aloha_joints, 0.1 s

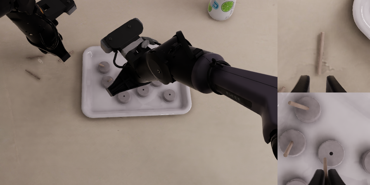R joints 43 119 -73 5 25 -4, 346 16 71, 34 32 -89, 67 -74 0, 3. L joints -14 116 -81 -6 50 36, 412 200 56, 13 -13 -98, -69 -72 1, 16. Camera 6 -1 696, 42 -1 -91, 4 -100 3
[-0.247, 2.029, -1.417, -0.110, 0.874, 0.627, 0.16, 0.751, 2.071, -1.279, 0.081, 0.432, -0.077, 0.03]

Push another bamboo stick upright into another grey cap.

[-0.244, 2.056, -1.425, -0.107, 0.896, 0.650, 0.17, 0.749, 2.087, -1.276, 0.084, 0.410, -0.076, 0.00]
